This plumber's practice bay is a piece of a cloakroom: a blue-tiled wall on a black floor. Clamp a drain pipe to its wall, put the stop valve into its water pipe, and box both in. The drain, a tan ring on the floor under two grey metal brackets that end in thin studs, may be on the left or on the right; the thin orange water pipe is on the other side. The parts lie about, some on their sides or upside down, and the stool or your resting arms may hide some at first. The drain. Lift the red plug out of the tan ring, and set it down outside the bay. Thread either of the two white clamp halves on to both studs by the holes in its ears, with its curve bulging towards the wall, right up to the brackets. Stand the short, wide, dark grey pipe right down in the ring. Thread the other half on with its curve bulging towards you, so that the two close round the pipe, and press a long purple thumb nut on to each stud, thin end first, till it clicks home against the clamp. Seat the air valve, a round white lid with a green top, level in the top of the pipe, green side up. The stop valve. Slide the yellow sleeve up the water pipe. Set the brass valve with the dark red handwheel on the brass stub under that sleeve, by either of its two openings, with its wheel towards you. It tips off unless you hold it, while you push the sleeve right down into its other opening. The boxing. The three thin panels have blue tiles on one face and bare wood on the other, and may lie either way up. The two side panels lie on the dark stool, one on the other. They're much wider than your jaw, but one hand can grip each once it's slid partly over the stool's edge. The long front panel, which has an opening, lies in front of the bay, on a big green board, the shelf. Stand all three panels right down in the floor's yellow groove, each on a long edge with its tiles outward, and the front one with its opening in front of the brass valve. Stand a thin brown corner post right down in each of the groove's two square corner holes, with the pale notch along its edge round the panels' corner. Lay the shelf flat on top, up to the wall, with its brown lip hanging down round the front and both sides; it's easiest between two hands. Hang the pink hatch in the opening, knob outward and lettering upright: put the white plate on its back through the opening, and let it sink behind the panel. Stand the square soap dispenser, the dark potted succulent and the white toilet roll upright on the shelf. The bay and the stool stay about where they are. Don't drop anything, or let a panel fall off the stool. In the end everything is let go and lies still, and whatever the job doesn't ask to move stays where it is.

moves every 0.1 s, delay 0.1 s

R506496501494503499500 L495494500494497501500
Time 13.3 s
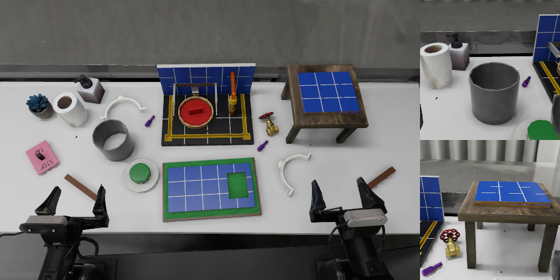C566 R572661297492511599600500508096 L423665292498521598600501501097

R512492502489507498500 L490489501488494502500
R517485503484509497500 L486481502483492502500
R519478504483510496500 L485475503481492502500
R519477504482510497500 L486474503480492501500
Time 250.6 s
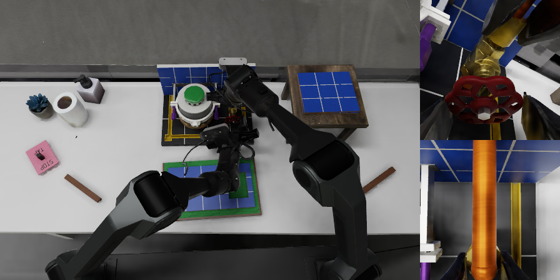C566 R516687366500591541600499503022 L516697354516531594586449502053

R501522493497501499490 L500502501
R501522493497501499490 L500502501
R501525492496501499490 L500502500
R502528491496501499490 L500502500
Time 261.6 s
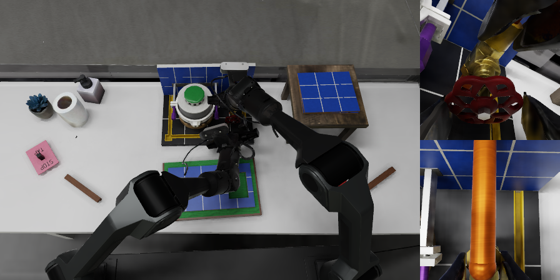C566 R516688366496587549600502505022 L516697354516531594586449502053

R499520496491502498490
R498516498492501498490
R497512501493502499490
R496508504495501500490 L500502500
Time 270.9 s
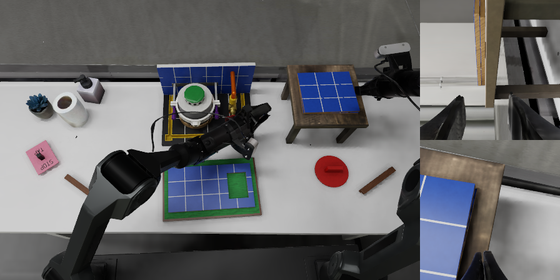C566 R604665364488582556598500521000 L537673349584500554500600500033

hold
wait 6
R498506501
R496511502500500499500
R496514501
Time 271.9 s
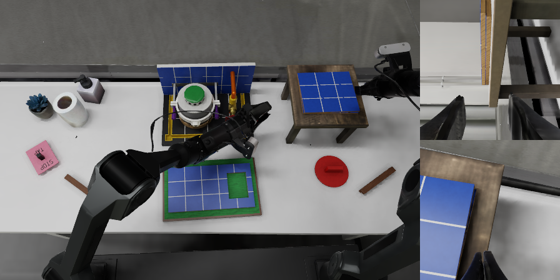C566 R605665364488582556598500521000 L537672349584500554501600499033

R495516500
R496515500
R496513500
R496510500
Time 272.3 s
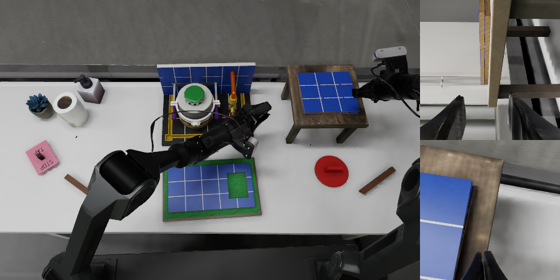C566 R605668364489582557598499520000 L537672349584500554501600499033

R496507500
R496505500
R495505499
R495505499
R495505499
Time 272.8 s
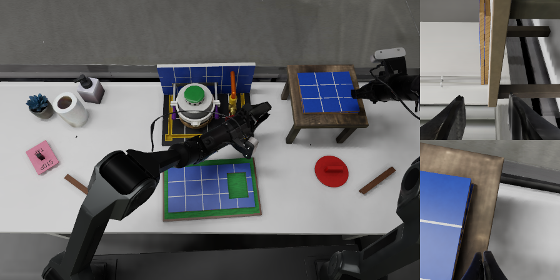C566 R605669365489582557598499520000 L537672349584500554501600499033

R494504499
R492502500
R491501500
R490500499
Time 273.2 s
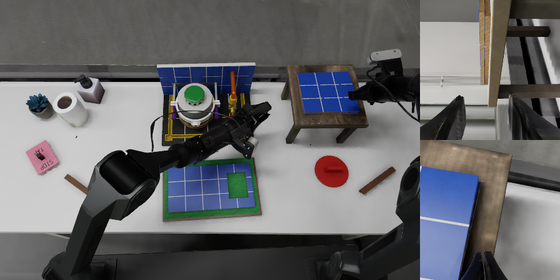C566 R603671364489582556598499521000 L537672349584500554501600499033

R491499499
R491497499
R494495499
R494495498
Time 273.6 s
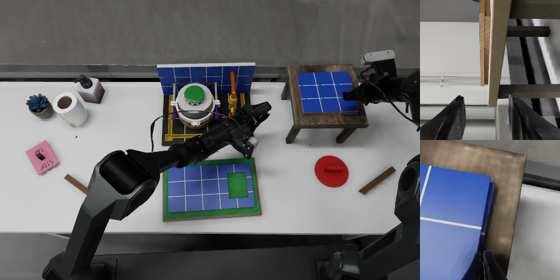C566 R600672365488582556598500521000 L537672349584500554501600499033

R492496498
R493496498
R496496498
R498496497
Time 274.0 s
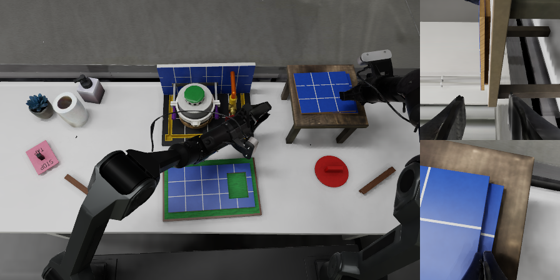C566 R598672365488582556598500521000 L537672349584500554501600499033

R499496497
R499496498
R500496498
R500496499
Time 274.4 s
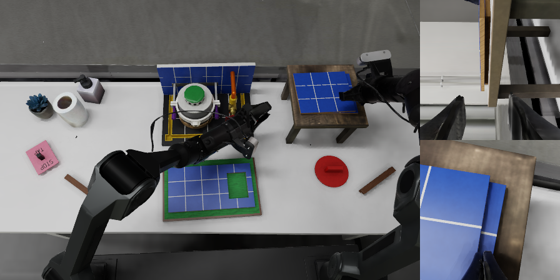C566 R598671364488582556598499521000 L537672349584500554501600499033

R500497499
hold
hold
hold
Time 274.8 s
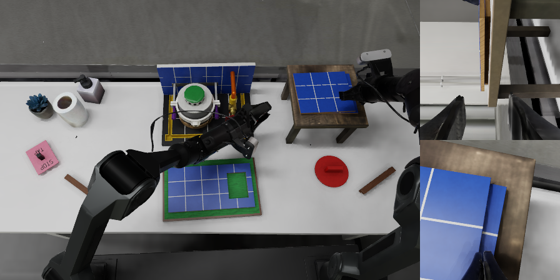C566 R597670364489582556598499521000 L537672349584500554501600499033

hold
R495500500
R491499499
R486499499
R484500500
R490500501
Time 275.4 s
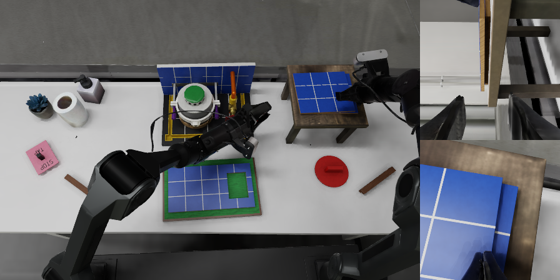C566 R594670364488582555598499522000 L537672349584500554501600499033

R492500502
R493500502
R493500502
R494500502
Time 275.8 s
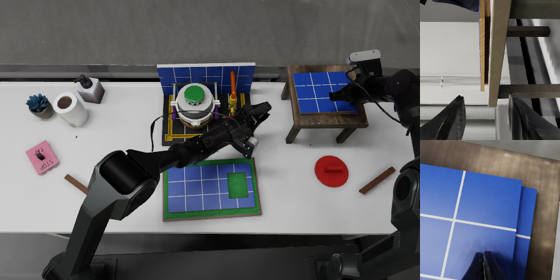C566 R590670363488583555598500522000 L537672349584500554501600499033

R495500501
R495500501
R494500502
R495500502
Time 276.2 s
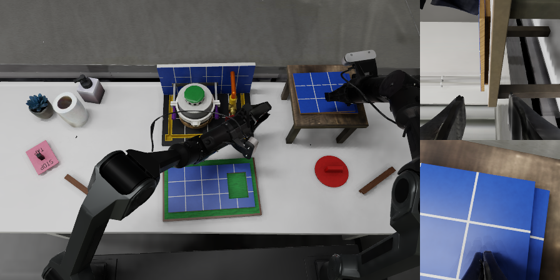C566 R588670363488583555598500522000 L537672349584500554501600499033

R498500502
R501500502
R502500502
R503500502
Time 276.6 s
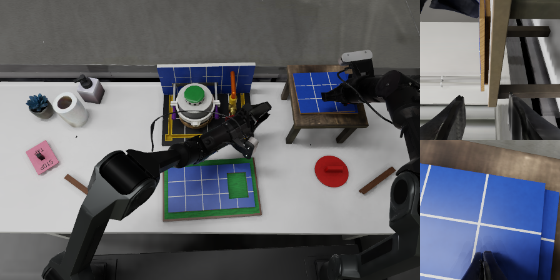C566 R586670363488583555598500521000 L537672349584500554501600499033

R503500502
R502500502
R502500502
hold
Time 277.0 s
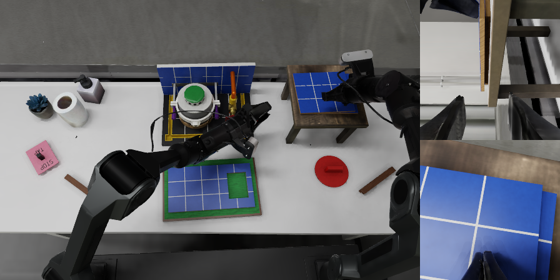C566 R586670363489582556598499521000 L537672349584500554501600499033

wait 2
R510495501501500500500
R520490502
R530491502
R534495502
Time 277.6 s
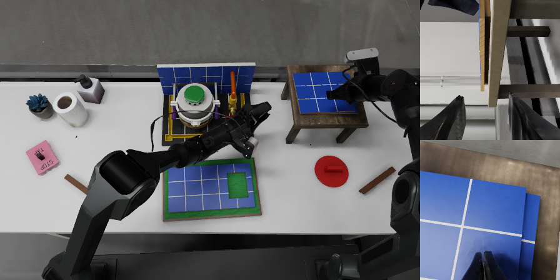C566 R591668364490581557598498520000 L537672349584500554501600499033

R528504501
R521508500
R509511499
R502512499499499502500
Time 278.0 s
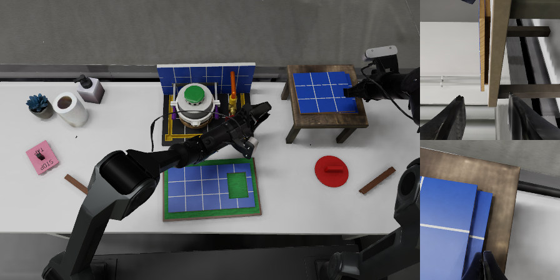C566 R600668365491581558598497520000 L537672349584500554501600499033

R498509499
R498507499
R499505499
R499505499
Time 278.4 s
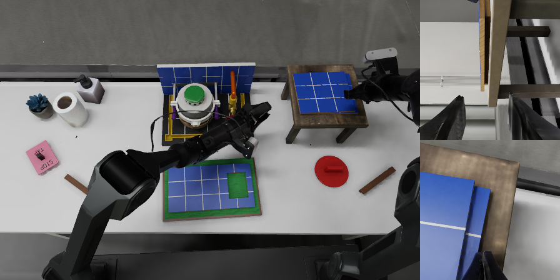C566 R601670365490581558598497520000 L537672349584500554501600499033

R499504499
R500503499
R495501500
R489500500
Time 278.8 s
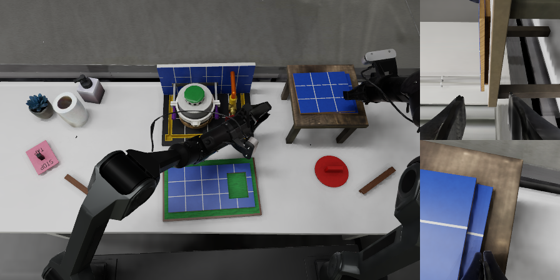C566 R600671365489581557598499521000 L537672349584500554501600499033

R484500500
R481499500
R480496500
R480496499
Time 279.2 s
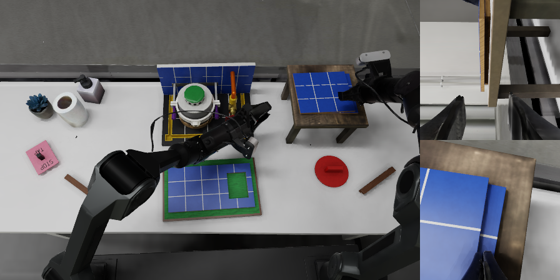C566 R597672365489582557598499520000 L537672349584500554501600499033

R485496498
R486496498500499500500
R486496498
R486496499
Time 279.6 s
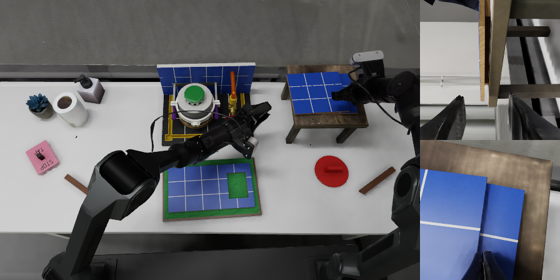C566 R593672365489582557598500520000 L537672349584500554501600499033

R488496499
R489496498
R489496498
R488496498
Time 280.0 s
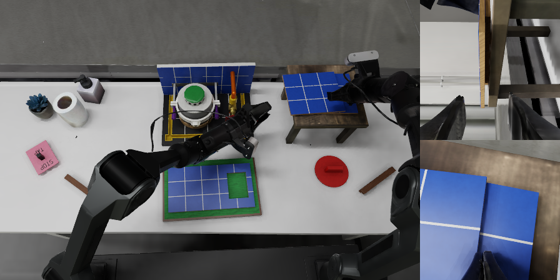C566 R590672365488582557598500520000 L537672349584500554501600499033

R489496499
R492496499
R495496499
R496496499
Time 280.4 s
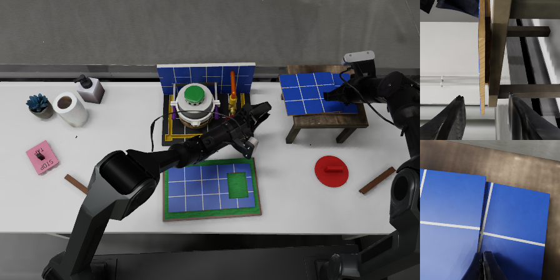C566 R588672364488582556598500520000 L537672349584500554501600499033

R496496499
R497496499
R499497500
R500498500
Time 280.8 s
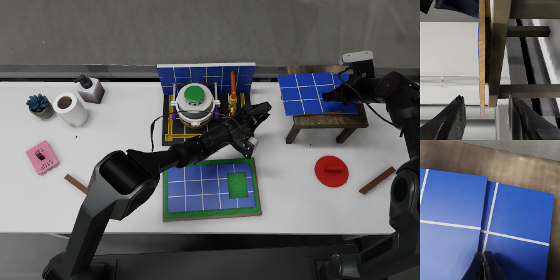C566 R587671364489582556598499521000 L537672349584500554501600499033

hold
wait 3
L512499504500499500500
L521498507500497499500
L525499508500496499500
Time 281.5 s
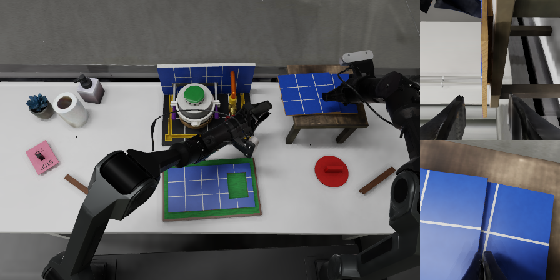C566 R587671364489582557598499521000 L539671351584499554501600500033

L521503505499497500500
L517505505
L514505507
L513503507
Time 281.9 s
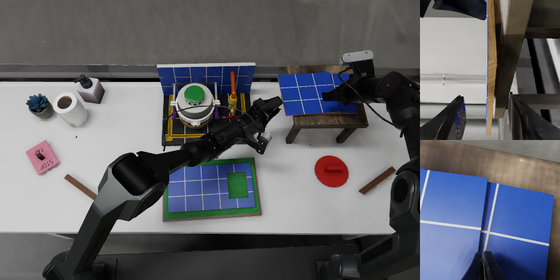C566 R587671364489582557598499521000 L545671353582499557502600500033

L511503505
L509502503
L509502502
L510501502
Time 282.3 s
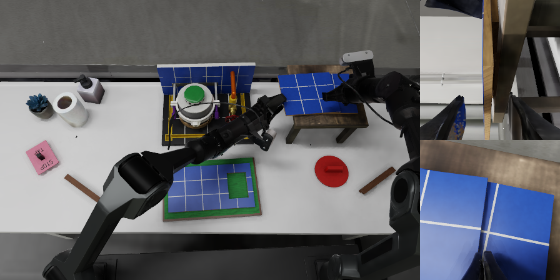C566 R587671364489582557598499521000 L548671355582499557501600500033

L511501502
L509501501
L506501499
L504500498
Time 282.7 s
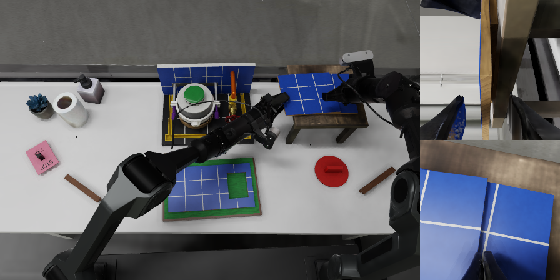C566 R587671364489582557598499521000 L550672357582499557501600500033

L503500498500500500467
L503499498500500500467
L503499498500500500483
L503499499
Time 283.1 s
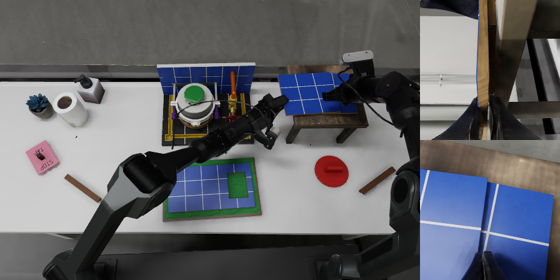C566 R587671364489582557598499521000 L550672357582500557501600500006

L502499499500500500495
L502499498500500500495
L502500498
L501500499
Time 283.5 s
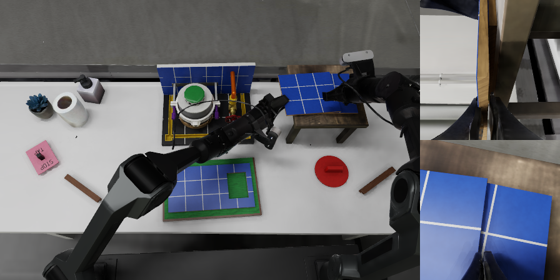C566 R587671364489581557598498521000 L550672357582500558501600499006

L501500499
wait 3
R506489500 L497491498
R513477500 L494482497
R516463490500502501500 L480473491497498497495
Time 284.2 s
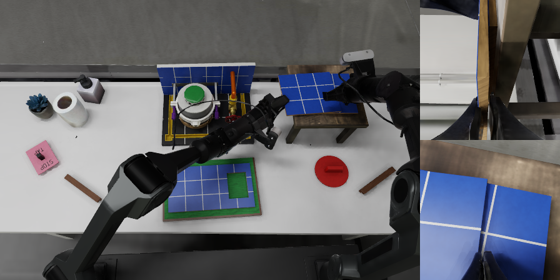C566 R587670364489582557598499521000 L550671356582500558500600499006

R518456479501504500500 L467464487493496493495
R515460469501505500500 L464463488490494489495
R510466466501505499500 L466464492489493486495
R507476467500505500500 L471470495489493486495
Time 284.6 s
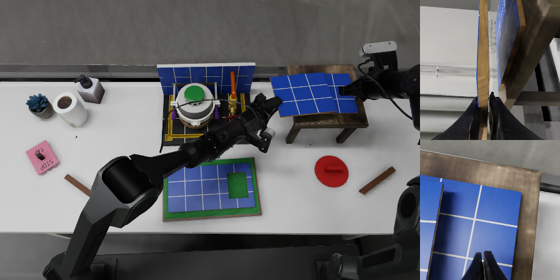C566 R592656358490581558598500518000 L543664351579503561504600491006

R506484465499506500500 L471476495489492487495
R505487463498506500500 L470480495489492487495
R505489465498506500500 L471482495490492487495
R504491463499507500500 L469483495490492487495
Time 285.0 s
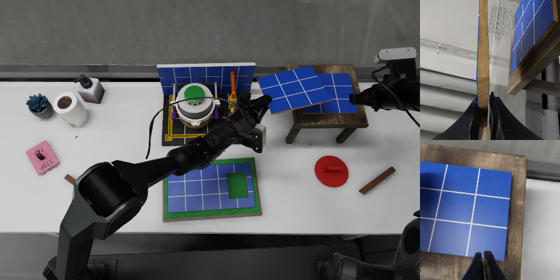C566 R593648347493580560599499513000 L535658348575502567515597480006

R503494462499507501500 L466484494490492487495
R503496464498507501500 L467486495490492488495
R502498464498507501500 L466489494490491488495
R502500462498507501500 L464491493490491488495
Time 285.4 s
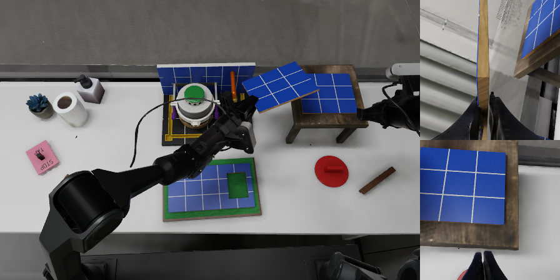C566 R592643334497579561600499507000 L526653345568502573528591471006

R502503464497507501500 L465494493491492489495
R501505464497508501500 L464496493491491489495
R500508463497508501500 L463498492491491489495
R501509466497508501500 L464500492492491489495
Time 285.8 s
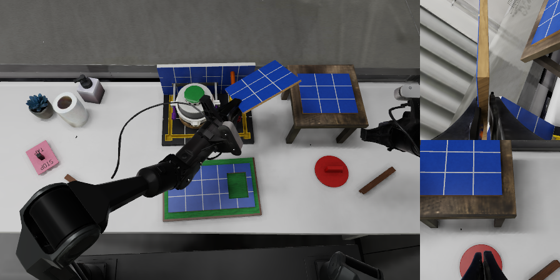C566 R591639318502578563600499499000 L514650341560504580544582463006

R500512466497508501500 L464500493492491489495
R499514465497509501500 L464500493492490490495
R500516467496509502500 L467501493493491491495
R503514481495506502500 L465501492492489489495
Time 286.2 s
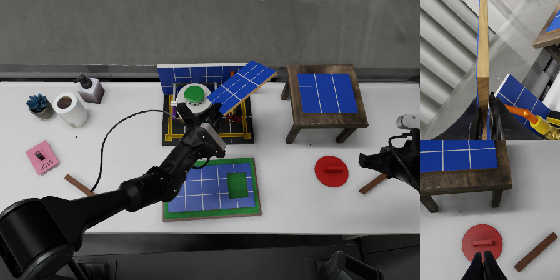C566 R589640304507577564600498490000 L502647337551505586559571461006

R506512495495503502500 L462501491490488488495
R507510504496502502500 L459503490489487487495
R508510506495501502500 L458506490488487487495
R508510507496501502500 L460512488487488488495
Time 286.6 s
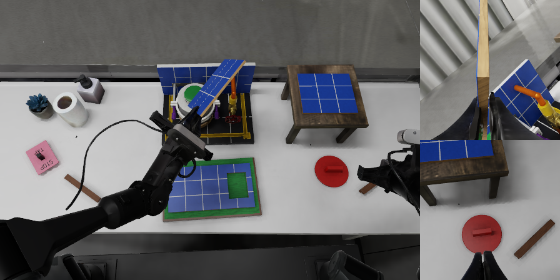C566 R588640299510576564599498487000 L489644332538506592576554465006

R508510507496501502500 L461516487487488488495
R506509507496501502500 L463521485486489489495
R504506506497500501500 L464525485486489490495
R503503504 L479523491490494496495
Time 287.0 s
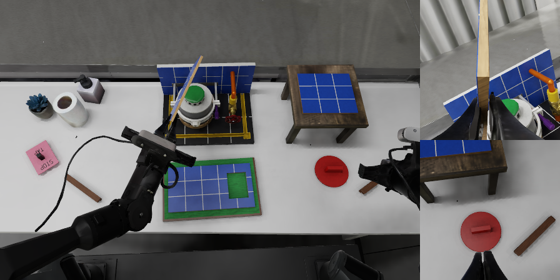C566 R589642300509578561599499486000 L475643326525512596591531472006

R502500502 L480526490490495497495
L478528487489494496495
L485527491491496499495
L487532498490495499495
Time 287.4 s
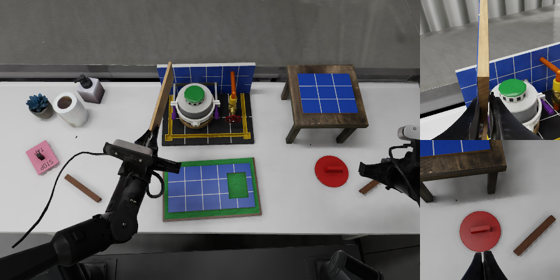C566 R590643300509579561599499486000 L466646321518520596597514479006

L487537503489493498495
L494543515489493500495
L501547526490493502495
L507546530492495505495
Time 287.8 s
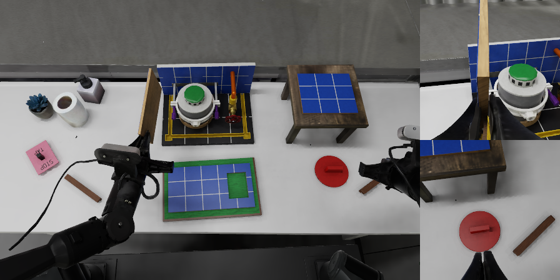C566 R590643300509579561599499486000 L461651320511527596599501488006

L511545531493498506495
L510544531494499506495
L508545530493500506495
L506545527493500506495
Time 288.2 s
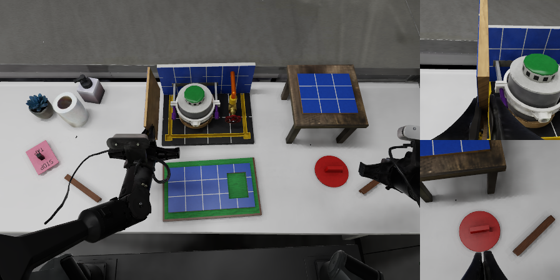C566 R590643300509579561599499486000 L461662330502534594600496500006

L504542523494501506495
L502540520494501506495
L501535517495501506495
L501532514495502506495
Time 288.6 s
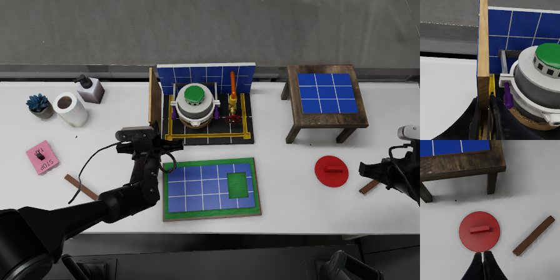C566 R590642301509579561599499486000 L461671337498539592600494504006

L502528511496502506495
L503526510497503506495
L505524509497504506495
L505522510498504507495
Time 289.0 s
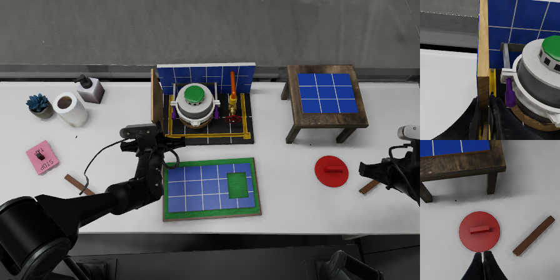C566 R590642301509579561599499486000 L462675340497541591600493506006

L505521510498504507495
L504521509498503507495
L504521509498503506495
L504521509499503506495
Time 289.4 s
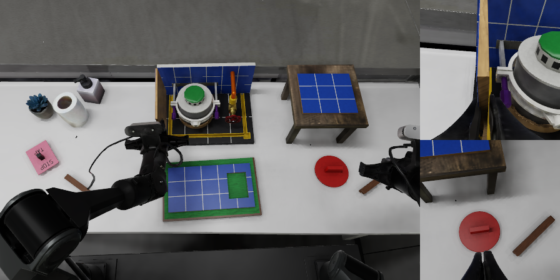C566 R590642301509579561599499486000 L464678342498542591600493506006

L504520509499503506495
L503519509499503507495
L501516508499503507495
L501516508500503507495
